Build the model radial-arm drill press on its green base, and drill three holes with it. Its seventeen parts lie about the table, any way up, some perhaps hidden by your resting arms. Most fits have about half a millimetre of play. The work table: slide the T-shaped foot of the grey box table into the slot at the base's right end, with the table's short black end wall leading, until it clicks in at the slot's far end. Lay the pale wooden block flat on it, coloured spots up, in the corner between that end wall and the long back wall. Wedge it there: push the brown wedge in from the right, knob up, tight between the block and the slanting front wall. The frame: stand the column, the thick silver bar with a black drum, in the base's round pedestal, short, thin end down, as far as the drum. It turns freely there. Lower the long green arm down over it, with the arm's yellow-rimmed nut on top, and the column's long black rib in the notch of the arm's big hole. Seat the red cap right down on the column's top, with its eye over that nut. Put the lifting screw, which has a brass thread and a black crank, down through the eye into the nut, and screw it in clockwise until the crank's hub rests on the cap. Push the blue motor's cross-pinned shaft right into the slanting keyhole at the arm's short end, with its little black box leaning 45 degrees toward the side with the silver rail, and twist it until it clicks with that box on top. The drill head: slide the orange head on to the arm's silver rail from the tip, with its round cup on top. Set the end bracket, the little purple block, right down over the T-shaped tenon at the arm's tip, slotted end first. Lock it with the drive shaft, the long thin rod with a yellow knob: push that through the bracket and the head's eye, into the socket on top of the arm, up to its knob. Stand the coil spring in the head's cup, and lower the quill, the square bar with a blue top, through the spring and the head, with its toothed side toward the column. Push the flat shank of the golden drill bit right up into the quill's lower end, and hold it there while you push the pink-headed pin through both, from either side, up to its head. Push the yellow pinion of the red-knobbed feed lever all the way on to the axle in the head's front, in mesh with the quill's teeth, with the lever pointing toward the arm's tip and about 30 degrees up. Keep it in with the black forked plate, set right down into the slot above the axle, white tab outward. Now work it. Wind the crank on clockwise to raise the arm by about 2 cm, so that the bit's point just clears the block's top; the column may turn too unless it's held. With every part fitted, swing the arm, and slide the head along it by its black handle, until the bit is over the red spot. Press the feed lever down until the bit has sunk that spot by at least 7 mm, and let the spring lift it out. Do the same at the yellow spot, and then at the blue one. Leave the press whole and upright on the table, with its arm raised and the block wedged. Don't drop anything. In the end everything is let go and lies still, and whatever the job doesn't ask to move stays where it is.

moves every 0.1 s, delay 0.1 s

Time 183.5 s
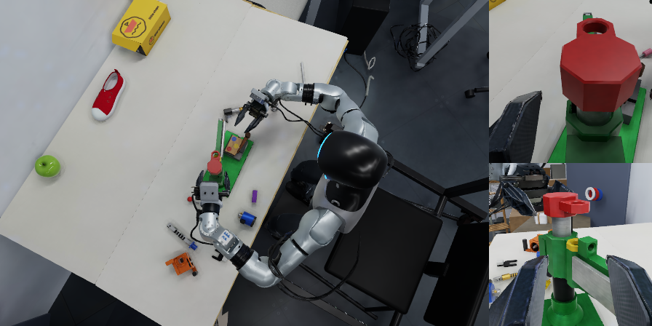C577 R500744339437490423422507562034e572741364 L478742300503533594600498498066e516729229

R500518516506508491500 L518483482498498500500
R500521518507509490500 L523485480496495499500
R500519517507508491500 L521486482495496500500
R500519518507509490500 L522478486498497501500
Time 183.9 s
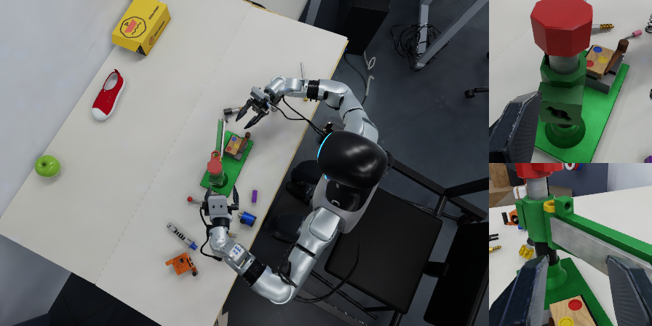C577 R500750344430503429429510570034e575739366 L485741291499541591600493504066e525722221

R501521520508510489500 L522477482497496502500
R501518518507509491500 L519484482496496501500
R501520519508509490500 L508484492498498504500
R501524523509511488500 L502493498498499503500
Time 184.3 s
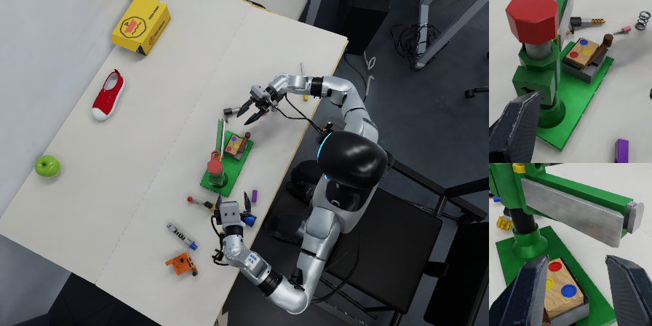C577 R500756349424516437438511577034e578737367 L491735286495542591600494508066e531721217

R502528528511513486500
R502529528511514486500
R502529529511514485500 L499501498
R502528530511514485500 L499501498
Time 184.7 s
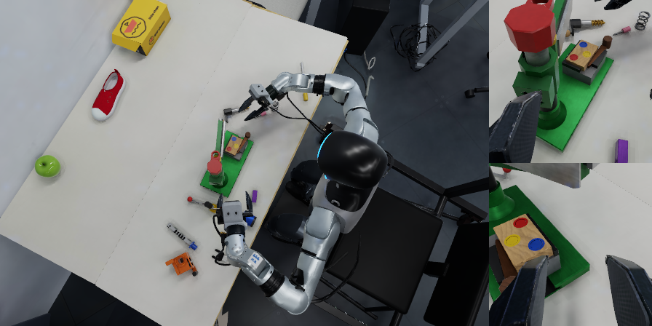C577 R501767359420539454454510588034e579735368 L492735286495543590600495508066e532721216

R502526528510513486500 L499501499
R503524527510512488500
R503520523508510490500
R502512516506506494500
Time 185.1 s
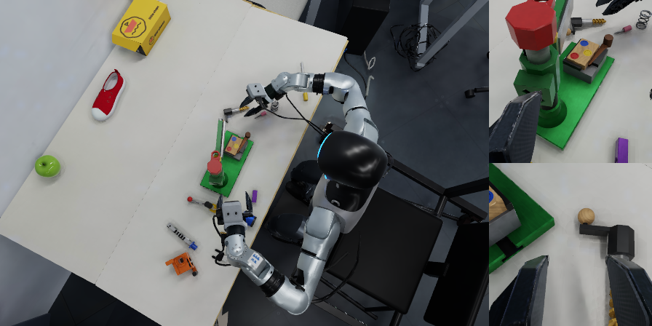C577 R502773365422552466464506593034e578735368 L492735286495543590600495508066e532721216

R501510514505506495500
R500509513504505496500
R500508513504505496500
R501507512504505496500
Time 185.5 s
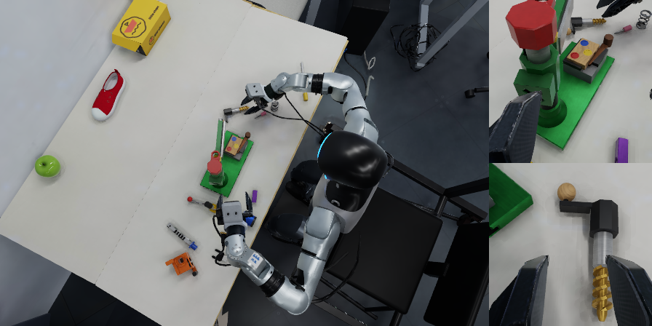C577 R502777368423558473470504595034e577735368 L492735286495543590600495509066e532721216

R501507511504505496500
R501506510503504496500
R500506510503504496500
R501505511503504497500
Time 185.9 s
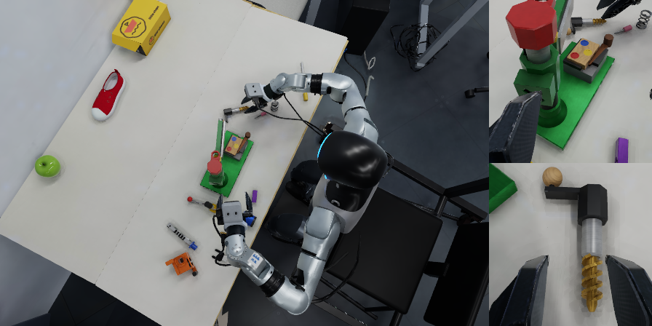C577 R502779370424561477473503596034e576735368 L492735286495543590600495509066e532721216

R501503508503503498500
R500500506
R500500504
R500499504
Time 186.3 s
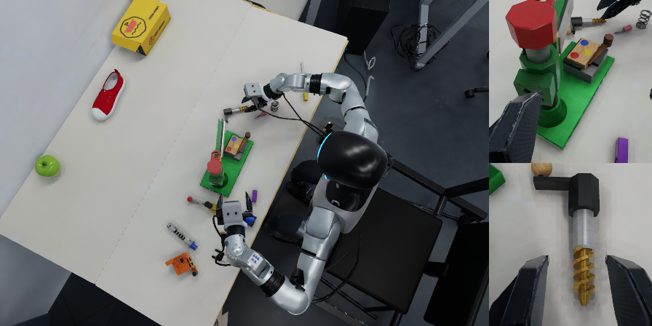C577 R503780371425563479475502597034e576735368 L492735286495544590599495509066e532721216

R500499504
R500499503
R500499503
R500499502
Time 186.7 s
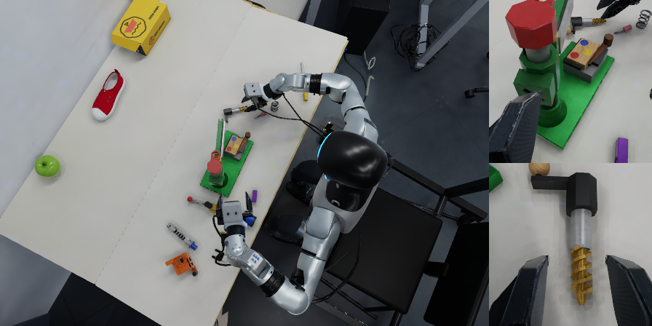C577 R503780372425563480475501597034e576735368 L492735286495544590599495509066e532721216

R500499502
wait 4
R498501499
R495504499
R493506498499499500500
R493507498
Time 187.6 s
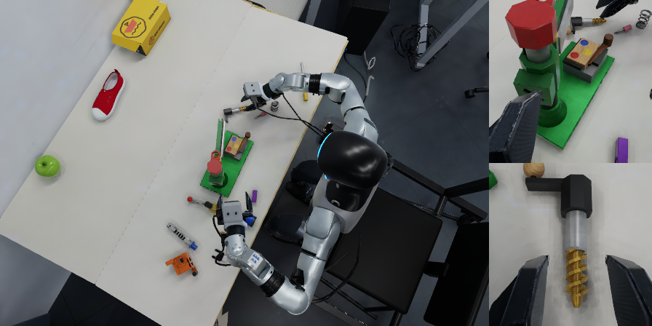C577 R501780372425563481476500597034e575735367 L492735286495544590599495509066e532721216

R495507498
R495507497
R494507496
R494507496
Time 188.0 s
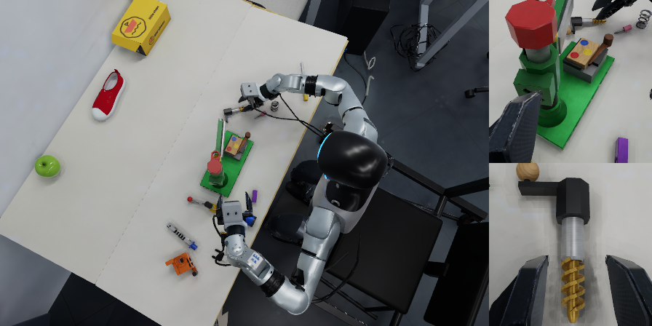C577 R499782372425563481476501597034e572736366 L492735286495544590599495509066e532721216

R494508497
R496506497
R496506496
R495506496
